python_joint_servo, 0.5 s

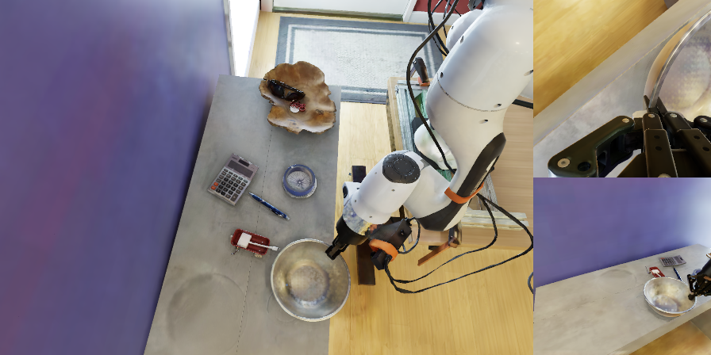R joints 48 23 2 -152 11 194 80, 317 357 70, 20 23 -95, 61 73 31, 3. Camera 470 595 937, 3 -46 -89, -100 -7 0
arm.servo_j([0.844, 0.396, 0.043, -2.659, 0.199, 3.378, 1.395])
arm.gripper.move(0.003)

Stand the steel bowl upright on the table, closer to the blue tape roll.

arm.servo_j([0.795, 0.425, 0.089, -2.634, 0.195, 3.405, 1.390])
arm.gripper.move(0.000)
